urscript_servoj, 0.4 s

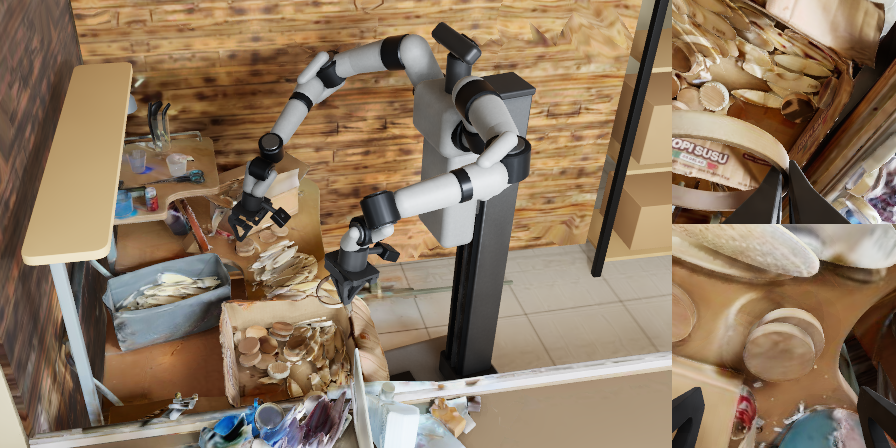R joints -59 44 -74 -90 -35 1 -64, 480 -188 80, 15 -15 -98, 70 71 0, 80. L joints -67 74 -54 -84 -41 -70 -48, 410 381 264, 12 0 -99, -27 96 -4, 4. Camera 838 1498 1267, -28 -78 -56, -94 34 0
servoj([-1.0339, 0.7633, -1.2969, -1.5688, -0.6051, 0.0102, -1.1229]) # right
rq_move(27) # right
servoj([-1.1621, 1.2885, -0.9509, -1.4747, -0.7163, -1.2147, -0.8434]) # left
rq_move(245) # left

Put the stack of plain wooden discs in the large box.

servoj([-0.9439, 0.6727, -1.2461, -1.4030, -0.6342, 0.0302, -1.0945]) # right
rq_move(42) # right
rq_move(255) # left
